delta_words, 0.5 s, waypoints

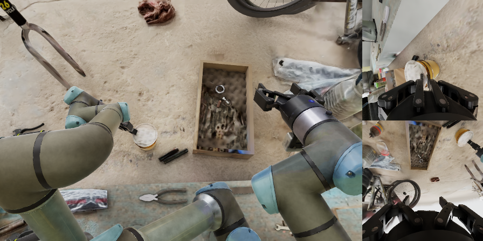R 262 522 315, -7 56 83, -100 -6 -4, 87. L -196 1015 361, 64 74 -20, -68 67 29, 13. Camera 1140, 2 92 38, 100 -3 0

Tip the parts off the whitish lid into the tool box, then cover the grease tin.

R right 0 L left 1 down 2 tipnear 1 open 48
